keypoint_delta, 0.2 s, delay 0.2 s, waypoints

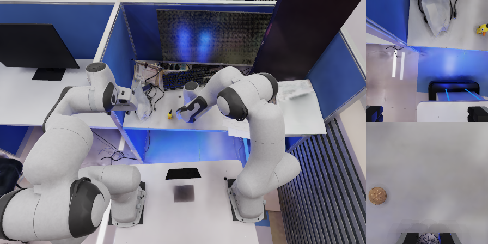R 44 1077 662, 4 100 -1, 87 -3 48, 17. L -312 787 497, 0 100 -5, 100 0 2, 78. Camera 1115, -1 87 49, 100 1 0

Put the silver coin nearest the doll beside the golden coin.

R499517501496499504486501502
